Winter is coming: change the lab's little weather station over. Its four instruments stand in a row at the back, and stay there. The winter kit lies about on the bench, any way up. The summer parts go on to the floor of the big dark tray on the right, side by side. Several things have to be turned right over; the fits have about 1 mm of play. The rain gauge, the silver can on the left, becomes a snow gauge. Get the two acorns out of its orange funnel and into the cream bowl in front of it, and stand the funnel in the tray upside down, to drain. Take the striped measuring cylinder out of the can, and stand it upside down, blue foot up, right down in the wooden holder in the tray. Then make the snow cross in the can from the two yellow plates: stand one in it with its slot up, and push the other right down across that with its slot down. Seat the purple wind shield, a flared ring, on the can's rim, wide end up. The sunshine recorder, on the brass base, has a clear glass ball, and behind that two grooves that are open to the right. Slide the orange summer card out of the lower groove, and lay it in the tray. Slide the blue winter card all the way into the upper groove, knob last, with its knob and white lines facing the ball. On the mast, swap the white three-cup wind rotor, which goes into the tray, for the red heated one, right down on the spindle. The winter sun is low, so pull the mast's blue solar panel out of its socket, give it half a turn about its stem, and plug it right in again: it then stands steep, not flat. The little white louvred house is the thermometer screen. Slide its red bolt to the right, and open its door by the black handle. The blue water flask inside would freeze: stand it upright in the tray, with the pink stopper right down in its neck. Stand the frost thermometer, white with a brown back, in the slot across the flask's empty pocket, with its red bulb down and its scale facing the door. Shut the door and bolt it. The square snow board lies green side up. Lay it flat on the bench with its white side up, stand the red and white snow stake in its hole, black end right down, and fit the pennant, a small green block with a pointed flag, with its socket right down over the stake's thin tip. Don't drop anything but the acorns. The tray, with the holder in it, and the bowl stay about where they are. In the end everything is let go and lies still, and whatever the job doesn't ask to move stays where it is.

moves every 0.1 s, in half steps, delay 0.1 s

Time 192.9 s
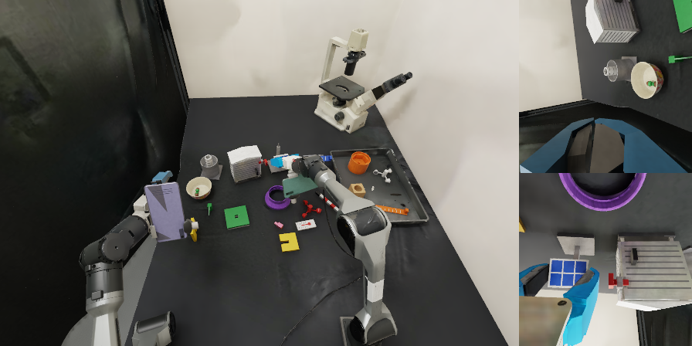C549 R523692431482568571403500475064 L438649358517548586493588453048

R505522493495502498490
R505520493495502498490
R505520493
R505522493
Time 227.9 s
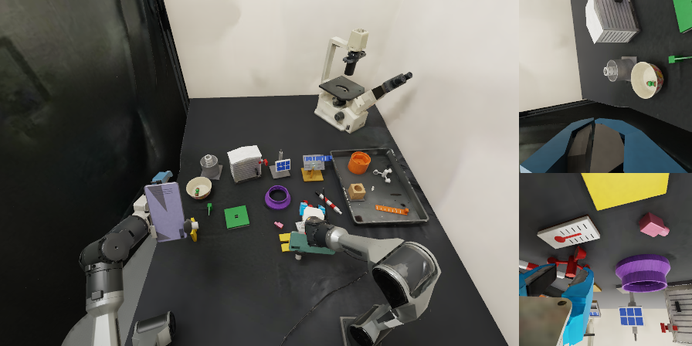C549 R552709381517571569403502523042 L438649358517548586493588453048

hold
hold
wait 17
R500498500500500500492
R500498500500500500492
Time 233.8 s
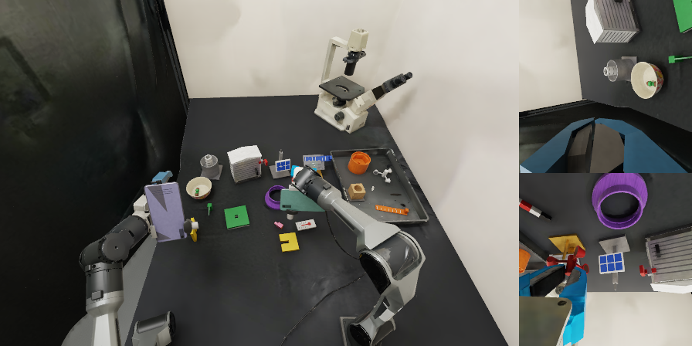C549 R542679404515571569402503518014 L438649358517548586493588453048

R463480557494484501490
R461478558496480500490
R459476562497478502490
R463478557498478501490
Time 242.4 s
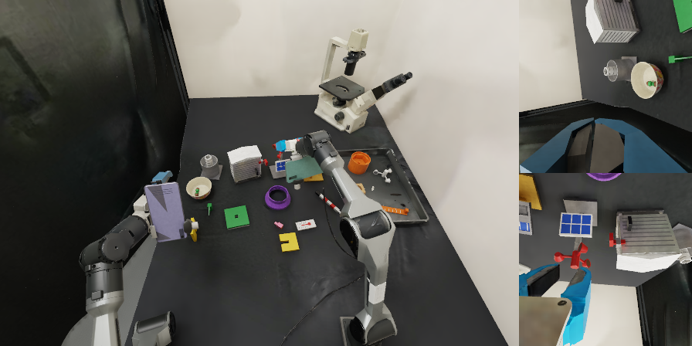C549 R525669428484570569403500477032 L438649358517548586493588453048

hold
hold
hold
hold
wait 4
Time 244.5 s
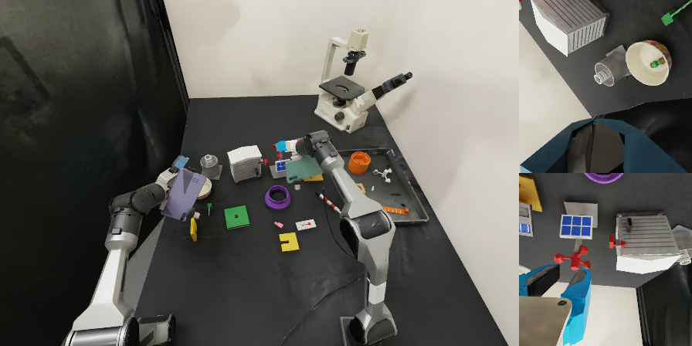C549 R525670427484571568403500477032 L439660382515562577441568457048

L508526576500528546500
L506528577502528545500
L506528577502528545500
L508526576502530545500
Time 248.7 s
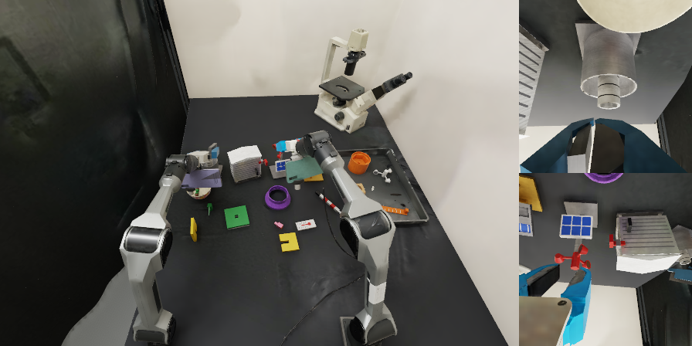C549 R525670427484571568403500477032 L445685426505570571400501506048

hold
hold
L500510512
L500518521
L502520524
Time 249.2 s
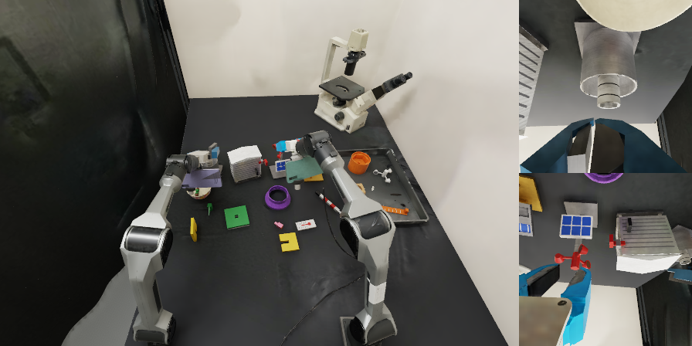C549 R525670427484571568403500477032 L445686427504570571400500506048

L501518522
L502514520
L501510518
L502508515
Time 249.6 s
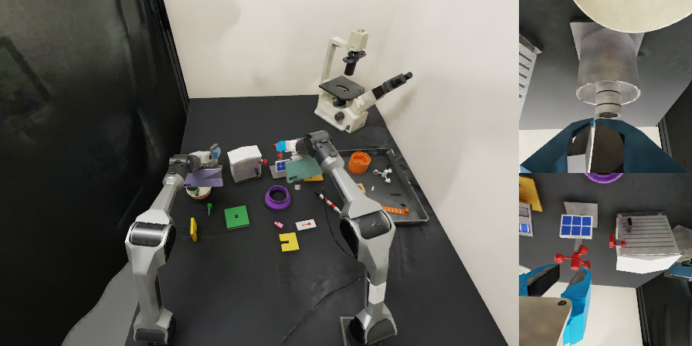C549 R525670427484571568403500477032 L445690430504570571400500506048

L502506512
L502506512
L501506513
L500504509
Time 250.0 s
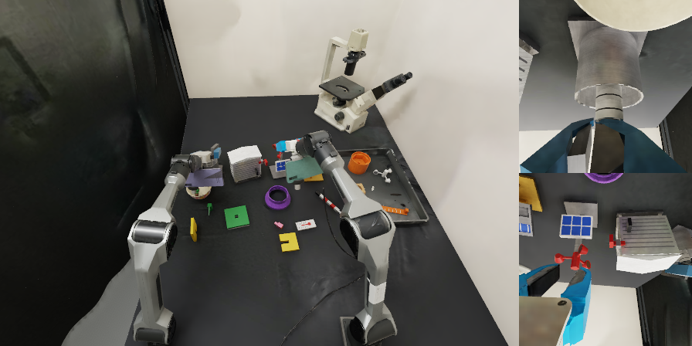C549 R525670427484571568403500477032 L445692432504570571400500506048

L500500504
L499496503
L499496503
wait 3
L500496500500498500492
L500498500500498500492
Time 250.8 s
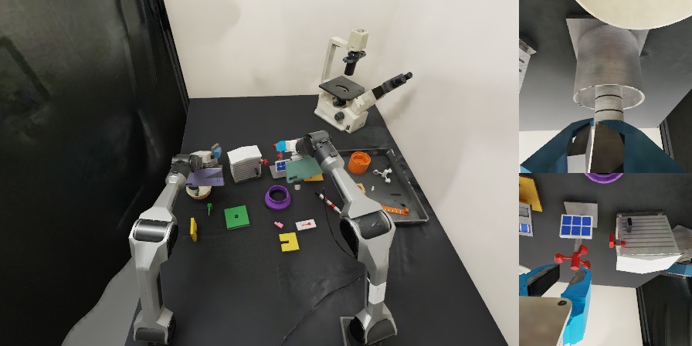C549 R525670427484571568403500477032 L445692433504570571400500506046

L499492498500498500485
L499486498499500498485
L499478498497500499485
L497474495497500499485
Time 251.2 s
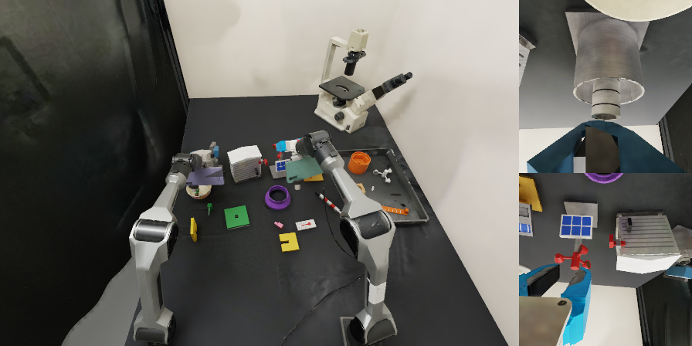C549 R525670427484571568403500477032 L446690434504569572400499506028

L496466493497498499485
L493456492497498499492
L493446492497498499492
L492442493499498498492
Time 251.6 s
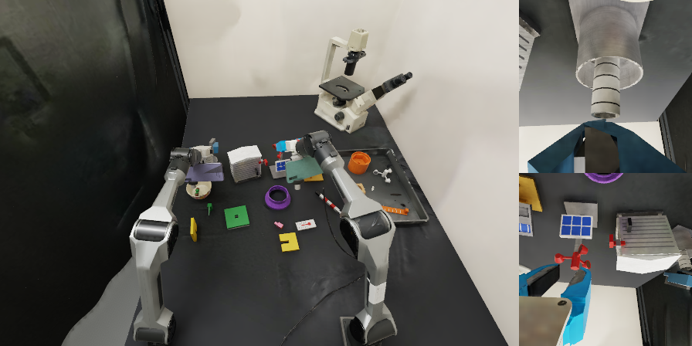C549 R525670427484571568403500477032 L446684434504570572400499506027

L492446493
L489452492
L489464492
L489472492
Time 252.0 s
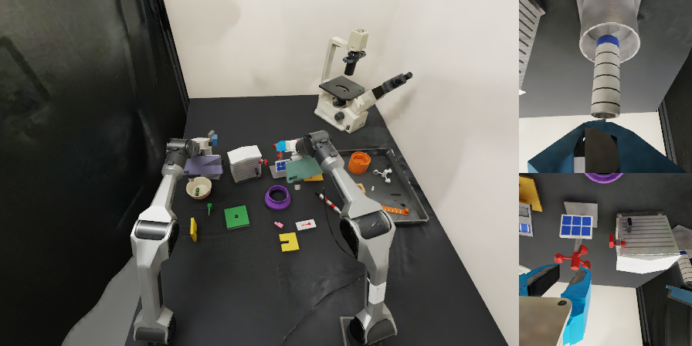C549 R525670427484571568403500477032 L446674434504569573400499507027

L489488492495496498490
L490498494
L490504494
L490504494
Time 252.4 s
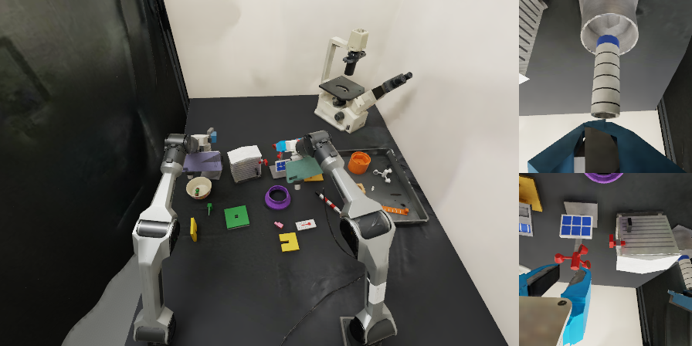C549 R525670427484571568403500477032 L446671434504569572400500506027

L490502494
L491502496
L491502496
L491500496
L491500496
L491500496
L491502496
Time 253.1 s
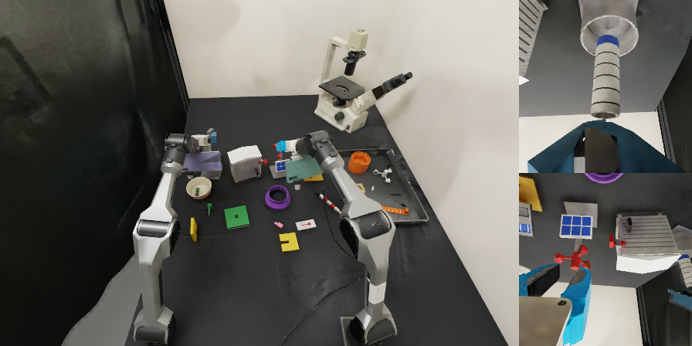C549 R525670427484571568403500477032 L446671434504570572400500506027

L491502496
L491500496
L491500496
L491500496
R503488485497502504500 L497486486499498494490
R507476471496506509500 L501470477500496488490
R507472455492512518500 L512464457496494477490
R507478446485516527500 L524460441494492464490
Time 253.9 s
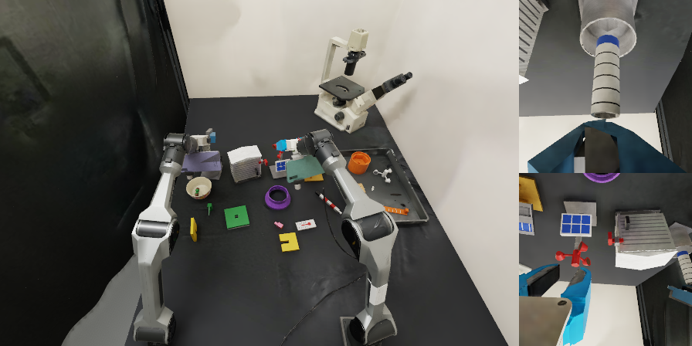C549 R525666425483571569402497479032 L446670432505570571400502505027

R506490444480520534521 L536466430489492456490
R507498446479522537521 L542476424487492452490
R505502447478524539511 L547484424485490451490
R504502450478524539500 L550486424484490450490
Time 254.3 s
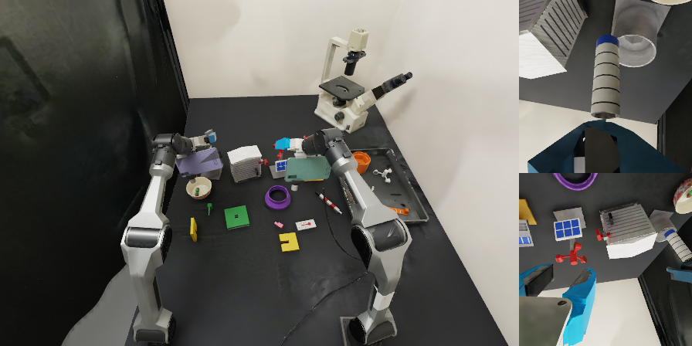C549 R525661416477572565403477490052 L451665422516571568403523499027

R502500451477524540500 L551486426482490451490
R502500451476524539500 L549486427482490451490
R500500450476524539500 L551486431482490451490
R499500448476524539500 L552486432482488451490
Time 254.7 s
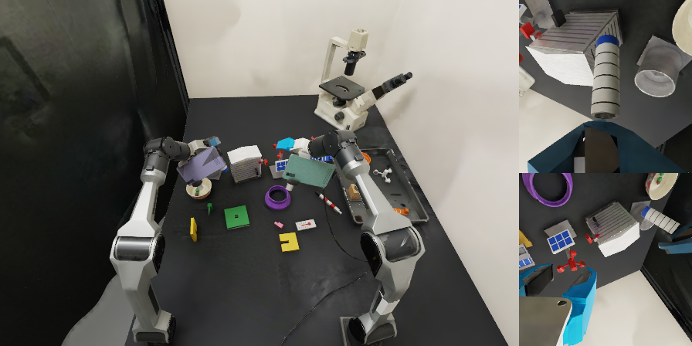C549 R524658409469573562410456507053 L458664411530571563412547489027

R499500448476522539500 L554486436482488451490
R499500448476522539500 L554484440482488451490
R497500449474522540500 L555482447482488451490
R497500449474522540500 L553482452482488451490
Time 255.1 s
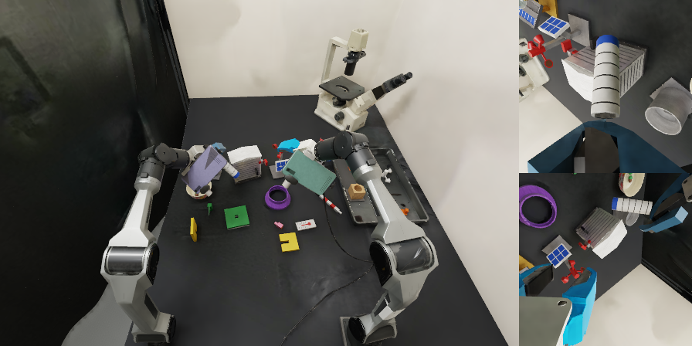C549 R524655401461572558424440524053 L466663401544569558428565477027

R497498449474522540500 L554482457483486452490
R497498449474522540500 L555480458483486452490
R494498448473520538500 L556480465481486453490
R494498448473520538500 L559480465480488452490
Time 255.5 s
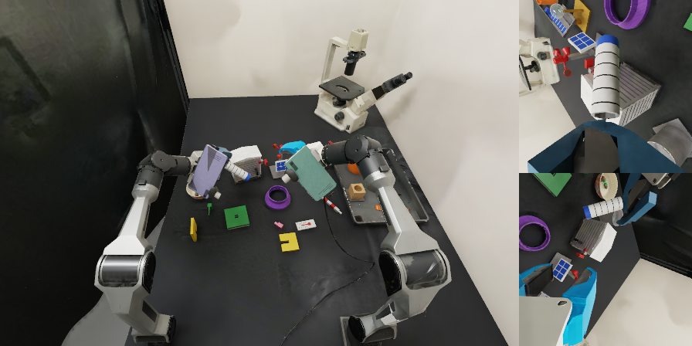C549 R523652394454570555440430539053 L473662395554564555445576466027

R492496448471520539500 L560482469478488453490
R490496449472520541500 L559482470478486453490
R486498455473518538500 L556482473479486454490
R485500460475516537500 L555482476479486454490
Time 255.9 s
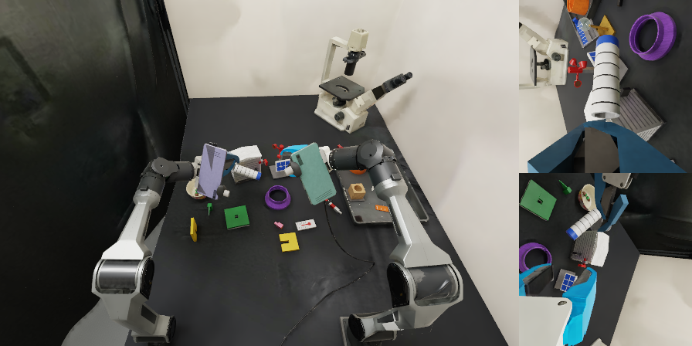C549 R521648385445565552465425556053 L482661391565555553471582451027

R484506470478512530500 L553484480478486455490
R482512480481510524500 L546486484478486460490
R487514489486506517500 L533486486483490469490
R489516497490504510500 L530488488487490473490
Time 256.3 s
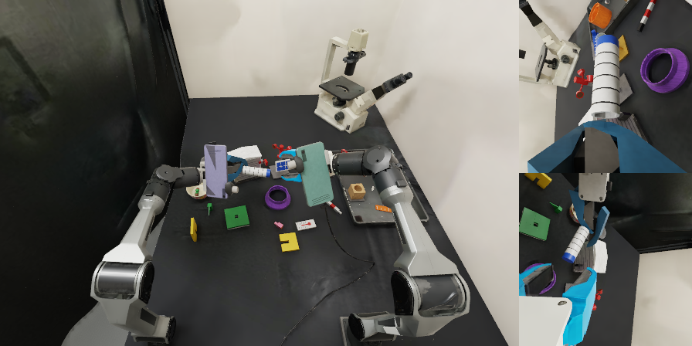C549 R518647380439561550481427566053 L490661388571547552492579439027

R489516504492502507500 L525490488488492475490
R488518507494502506500 L526490490486492476490
R490518506496502505500 L522490490489496481490
R492520507495500503500 L519490489490496483490
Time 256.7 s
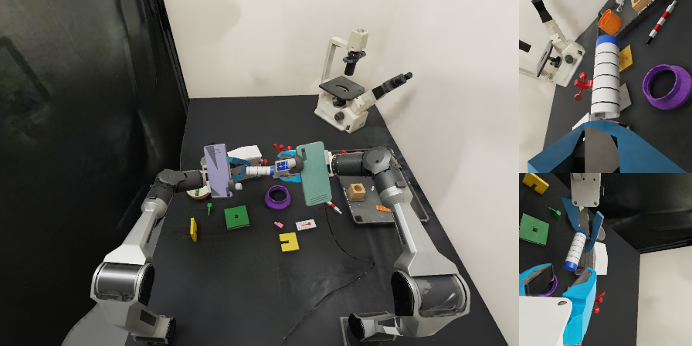C549 R517647380437560550484428567053 L492661388573543553503575434027

R495520503 L519494489490494483490
R495520503 L519496489489494481490
R495518503 L517494490490494483490
R495518503 L516490491495498487490
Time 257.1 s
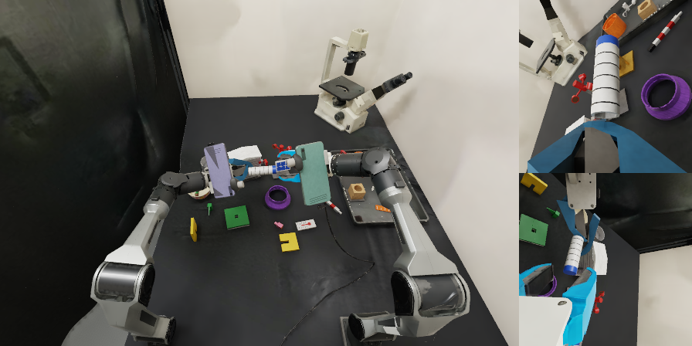C549 R517647381437560550485428567053 L494662388574541553511571430027

R495518503 L511488491497498490490
R495518503 L509488491499500494490
R497518502 L509488491
R497514502 L508488489
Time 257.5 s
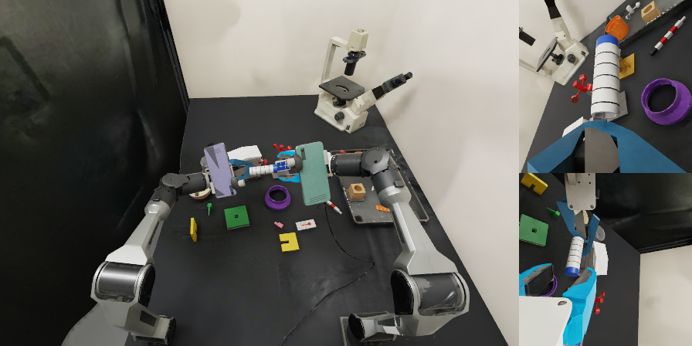C549 R517648381437560549485428568053 L495662388574540554515569429027

R496512500 L508488489
R497512502 L508488489
R497512502 L508488489
R497512499 L509490491
R497510499 L507492492
